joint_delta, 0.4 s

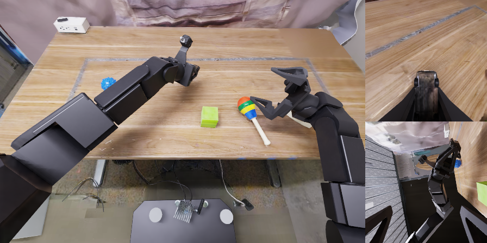R joints -5 23 -8 -94 -125 -23 68, 525 -220 173, 42 90 13, -17 22 -96, 98. L joints 40 -14 -52 75 46 3 -39, 667 -32 91, 55 -59 -58, -65 -75 14, 29. Torso joints 13. Base. Camera 218 21 513, 50 -3 -87, -2 -100 2

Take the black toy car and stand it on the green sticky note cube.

R496439497473554475501501 L459451536546523380627471
